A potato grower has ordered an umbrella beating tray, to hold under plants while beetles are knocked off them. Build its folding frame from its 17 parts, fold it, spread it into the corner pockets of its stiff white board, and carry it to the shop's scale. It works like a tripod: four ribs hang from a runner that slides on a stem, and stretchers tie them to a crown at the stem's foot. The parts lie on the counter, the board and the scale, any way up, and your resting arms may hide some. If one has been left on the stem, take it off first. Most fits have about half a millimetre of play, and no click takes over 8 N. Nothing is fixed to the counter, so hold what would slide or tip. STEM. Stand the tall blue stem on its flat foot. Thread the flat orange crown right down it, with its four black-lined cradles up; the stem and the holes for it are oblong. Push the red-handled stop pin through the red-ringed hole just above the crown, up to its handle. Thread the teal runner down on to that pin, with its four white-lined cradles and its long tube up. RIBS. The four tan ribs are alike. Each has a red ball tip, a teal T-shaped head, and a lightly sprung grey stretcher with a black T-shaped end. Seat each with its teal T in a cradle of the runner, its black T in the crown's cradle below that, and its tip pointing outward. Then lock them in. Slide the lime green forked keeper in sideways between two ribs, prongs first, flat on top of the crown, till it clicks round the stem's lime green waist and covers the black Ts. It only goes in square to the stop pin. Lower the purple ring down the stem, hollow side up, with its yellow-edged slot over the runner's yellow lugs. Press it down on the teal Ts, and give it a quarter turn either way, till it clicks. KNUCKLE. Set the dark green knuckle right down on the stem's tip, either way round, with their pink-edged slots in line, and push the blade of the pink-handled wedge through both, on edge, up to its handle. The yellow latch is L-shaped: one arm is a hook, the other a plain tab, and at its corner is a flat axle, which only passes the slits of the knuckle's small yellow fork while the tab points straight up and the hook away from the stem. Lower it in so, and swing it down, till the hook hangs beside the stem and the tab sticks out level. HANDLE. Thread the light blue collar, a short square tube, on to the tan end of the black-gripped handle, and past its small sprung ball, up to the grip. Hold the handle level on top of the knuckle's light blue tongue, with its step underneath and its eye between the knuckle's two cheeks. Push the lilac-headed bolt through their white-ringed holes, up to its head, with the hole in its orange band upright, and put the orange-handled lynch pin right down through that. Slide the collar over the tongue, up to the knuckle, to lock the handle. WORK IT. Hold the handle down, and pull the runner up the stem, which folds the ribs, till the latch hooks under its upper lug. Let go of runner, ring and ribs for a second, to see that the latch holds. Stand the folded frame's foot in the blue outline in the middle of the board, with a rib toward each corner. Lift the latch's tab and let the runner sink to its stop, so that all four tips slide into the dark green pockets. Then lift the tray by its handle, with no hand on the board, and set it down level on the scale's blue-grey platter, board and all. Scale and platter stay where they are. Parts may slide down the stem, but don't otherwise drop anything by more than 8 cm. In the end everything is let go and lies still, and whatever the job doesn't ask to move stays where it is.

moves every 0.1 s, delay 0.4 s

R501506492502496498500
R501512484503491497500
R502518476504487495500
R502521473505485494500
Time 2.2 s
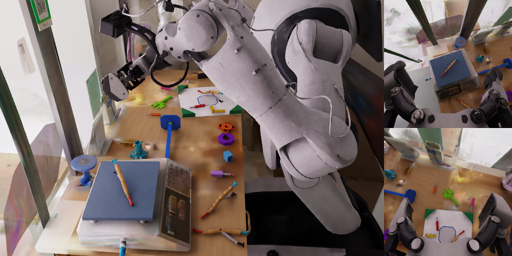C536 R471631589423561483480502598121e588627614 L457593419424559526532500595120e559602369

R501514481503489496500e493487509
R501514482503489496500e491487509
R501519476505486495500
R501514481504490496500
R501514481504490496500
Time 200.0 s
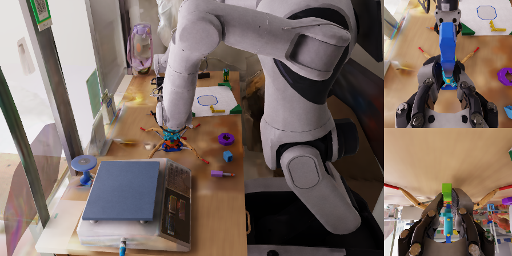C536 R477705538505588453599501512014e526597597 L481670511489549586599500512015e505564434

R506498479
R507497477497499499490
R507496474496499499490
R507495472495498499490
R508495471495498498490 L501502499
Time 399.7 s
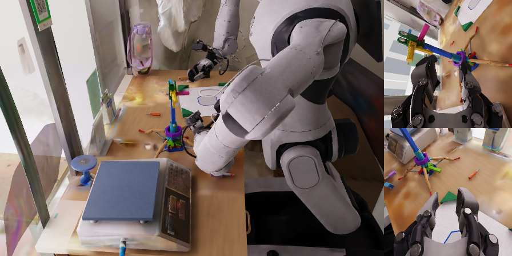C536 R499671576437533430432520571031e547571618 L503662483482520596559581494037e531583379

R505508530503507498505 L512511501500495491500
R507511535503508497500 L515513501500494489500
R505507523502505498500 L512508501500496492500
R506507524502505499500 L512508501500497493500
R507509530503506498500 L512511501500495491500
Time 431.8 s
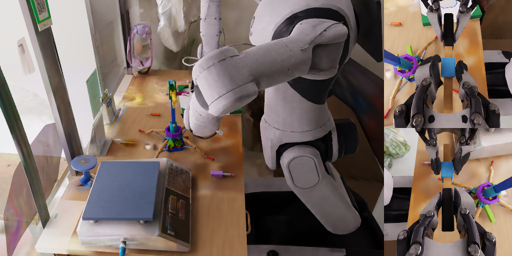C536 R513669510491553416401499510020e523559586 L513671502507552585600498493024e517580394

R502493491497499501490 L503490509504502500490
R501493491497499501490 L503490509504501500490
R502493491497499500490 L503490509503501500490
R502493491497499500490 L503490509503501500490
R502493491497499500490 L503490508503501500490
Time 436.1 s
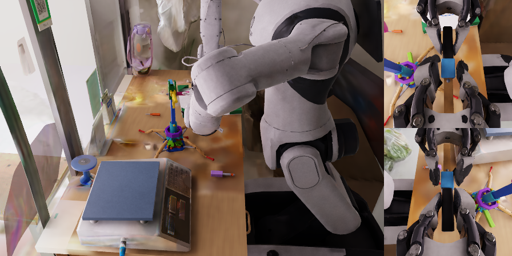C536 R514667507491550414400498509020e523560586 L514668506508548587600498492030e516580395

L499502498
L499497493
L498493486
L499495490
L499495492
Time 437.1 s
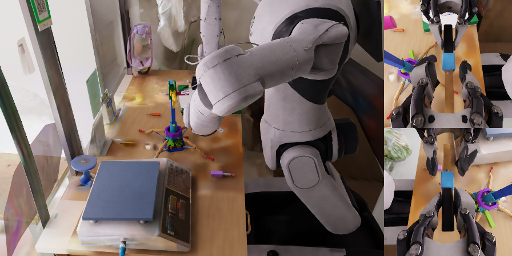C536 R514667507491550414400498509020e523560587 L514666501508549587600498492037e519578391

L500496495
L500496495
L500496495
L501498498
hold
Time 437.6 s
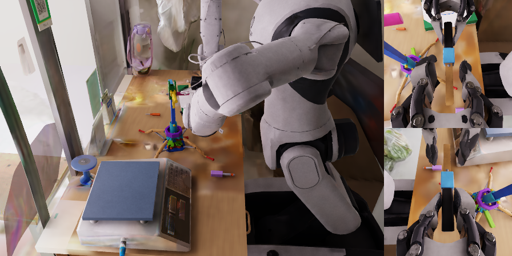C536 R514667507491550414400498509020e523560587 L513664498508549587600498492037e521576388

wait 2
R500487505500499500490
R500475511500497500490
R496469518
R493470522501498501490
R492471523501497501490
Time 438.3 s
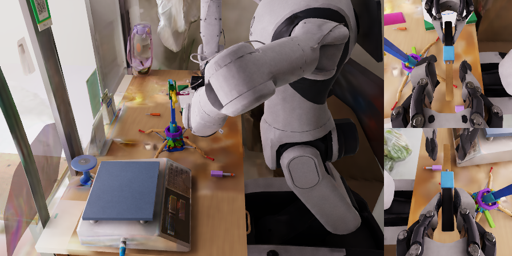C536 R514666508492550414400499509020e524559587 L513663496508549587600498492037e523575387

R493482515
R490485518500499501490
R489482524500498500490
R482479528500498502490
R488486518
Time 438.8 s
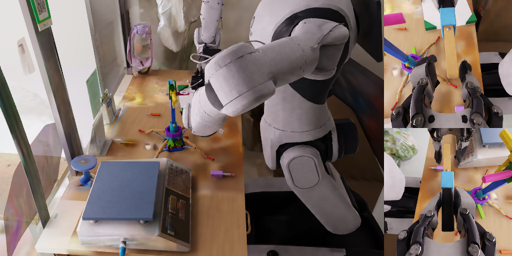C536 R513653516497550413400499503020e532546590 L513662496508548587600498492037e523575387

R487488519
R486485524501498500490
R480482529
R485488519
R485489518500499501490
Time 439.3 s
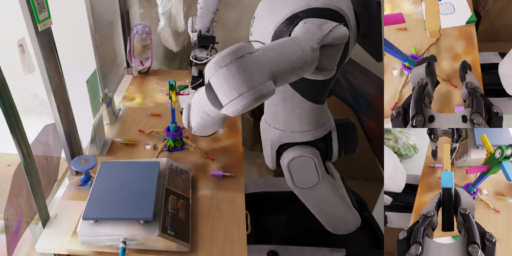C536 R509645527500549413400499500020e538540592 L513662496508548587600498492037e523575387

R484486523
R478484529501499502490
R486490519
R484490518500499501490
R482487522500498500490
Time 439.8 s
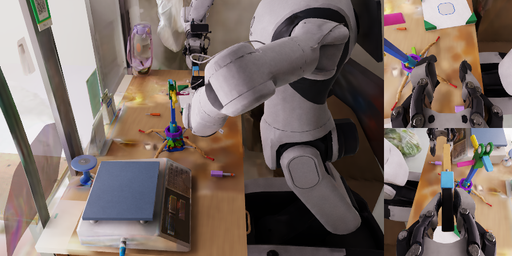C536 R503637538503549413400499496020e542538593 L513662496508548587600498492037e523575387

R476485526501498501490
R485491516
R483492516500499501490
R479489520499498500490
R472487523500498501490
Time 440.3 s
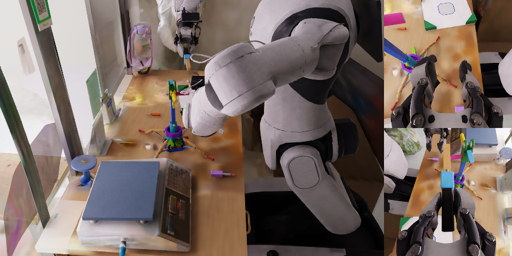C536 R494631549505550413400498493020e542539595 L513662496508548587600498492037e523575387

R482493514e497512509
R478500503501498501490e490518505
R469503496500495501490
R472504494500496501490
R487513484500498500490
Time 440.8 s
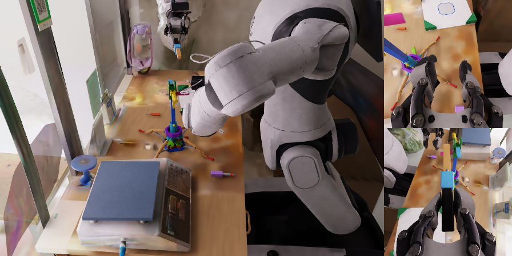C536 R485625559508549413401498490020e538544596 L513662496508548587600498492037e523575387

R496519475500498500490
R499521468500497500490
R500514479e495508499
R503514479e496507500
R503517474499499500490
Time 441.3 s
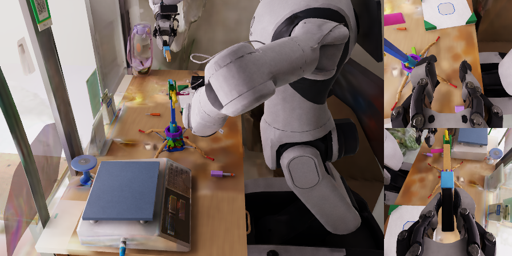C536 R475628555511550414401497485020e532552595 L513662496508548587600498492037e523575387

R506520468
R504513480
R502505492 L501503497499504502500
R499501498 L502507494497508504500
R499500498 L500511491495512506500
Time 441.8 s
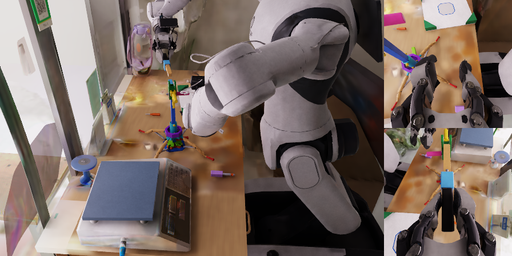C536 R475637543513550414402496482020e528555593 L513662496508548587600498492037e522575387

L500512489494515507500
L499513488494515508500
L499513489494515508500
L500513489494516508500
L500512489494516508500
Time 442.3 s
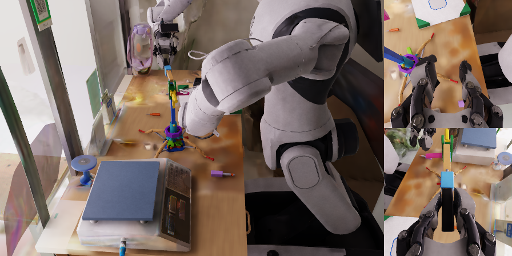C536 R476639539514550414402497482020e527556591 L515666494517553583597503477037e521574389

L500513488494515508500
L500513488494515508500
L500513489494516507500
L500512489494516507500
L500513489494515508500
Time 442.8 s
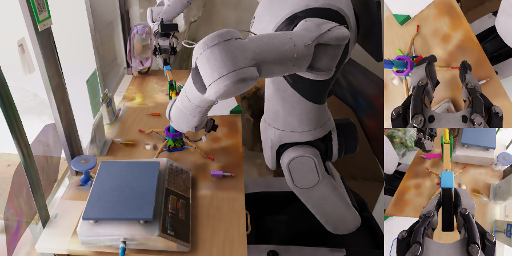C536 R476639539514549414402497482020e527556591 L517673488532565569585513449037e516571395

L500513488494515508500
L501512488494516508500
L500512489493516508500
L501512489493515507500
L500513489494515508500
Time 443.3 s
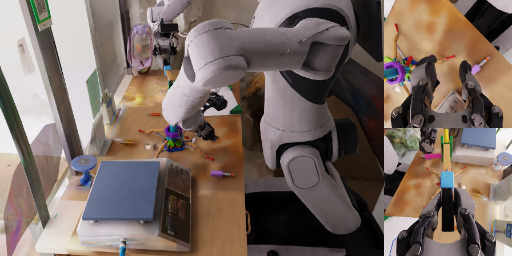C536 R476639539514549414402497482020e527556591 L518680481540576551564517425037e512569403

L500513488494516508500
L501512489494516507500
L501512489494516507500
L501513488494516508500
L502512489494514507500
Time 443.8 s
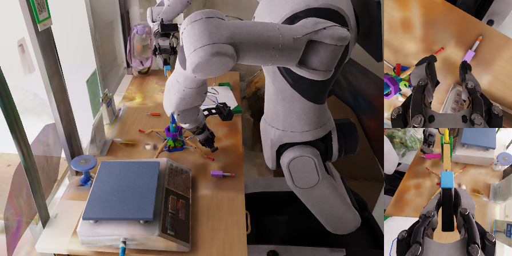C536 R476639539514549414402497482020e527556591 L519686475540587530537515408037e508567412

L502509491495512506500
L501507493496510505500
L500504496498505503500
L500503497498504502500
L500504496498505503500
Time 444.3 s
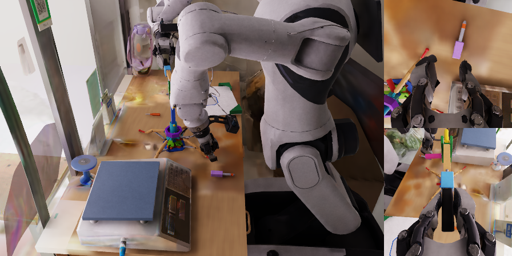C536 R476639539514549414402497482020e527556591 L519693469534594510509508401037e506566421

L500505496498506503500
L501505495497506503500
L500505495497506503500
L501503497498505502500
L500502498
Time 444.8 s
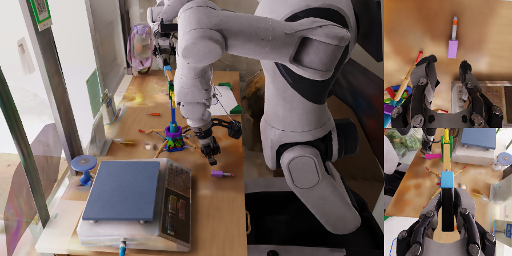C536 R476639539514549414402497482020e527556591 L520695467529596503497504400037e505566425

hold
hold
hold
hold
L500510500
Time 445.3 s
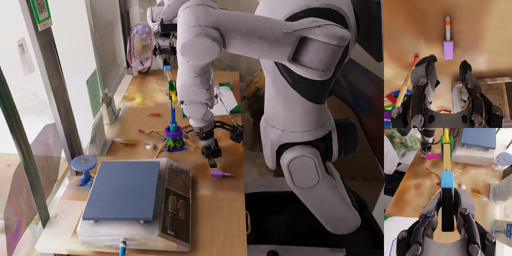C536 R476639539514549414402497482020e527556591 L520697466526596498490500401037e505566429

L502518500
L503519500
L502512500
L501509500
L500509500
L501510500
L500508500500499500500
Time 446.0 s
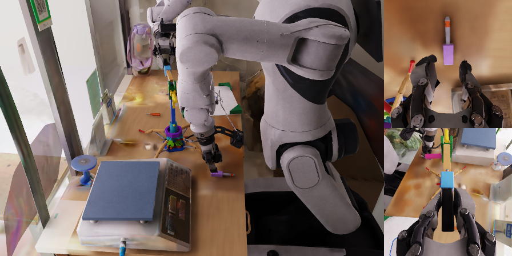C536 R476639539514549414402497482020e527556591 L521703466526597497489500401037e504571430

L500507500
L500506501
L501506501
L500506500
L500504500500500500470
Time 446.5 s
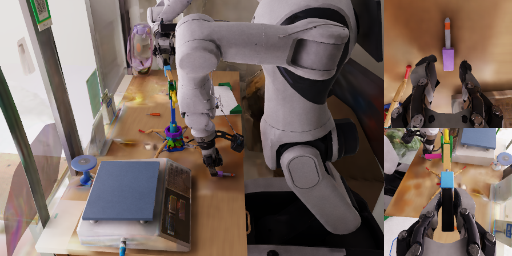C536 R476639539514549414402497482020e527556591 L521707466526597497490500401037e503575431

L500502500500500500470
L499500500501500500482
L499500500501500500489
L499500500500499500489
L499500500500499500489
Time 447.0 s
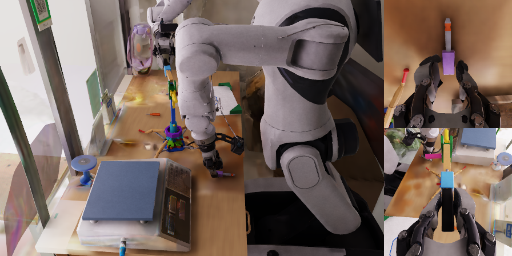C536 R476639539514549414402497482020e527556591 L522709466526596497490500400022e503577431

hold
hold
hold
hold
L499494501
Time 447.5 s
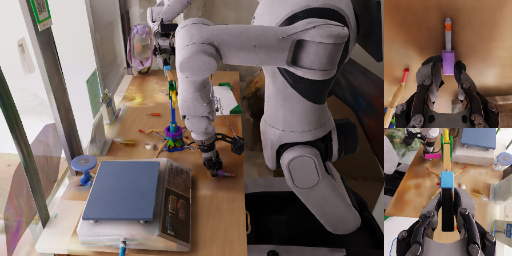C536 R476639539514549414402497482020e527556591 L522709466526596498490500400019e503576431

L500489501
L499477501
L499468500
L498478501
L499492501
L502498500
L502499500
hold
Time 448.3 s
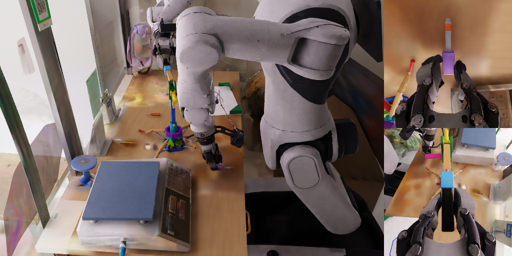C536 R476639539514549414402497482020e527556591 L521701466526597498491501400019e504570429

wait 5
L497486502504500500490
L495472503507499501490
L488456504511498501490
L486447506515498501490
L478445506516497502490
L477446506516497502490
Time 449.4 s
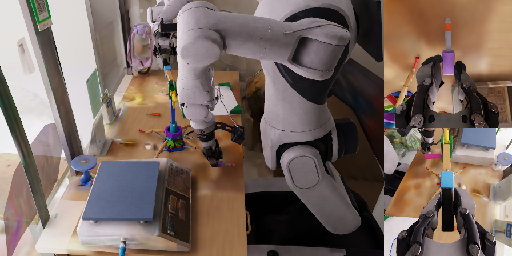C536 R476639539514549414402497482020e527556591 L520696466526596502491504401019e506565426

L470449508517497502490
L468451509518497502490
L462455509518496502490
L460458510518496502490
L457462512519496502490
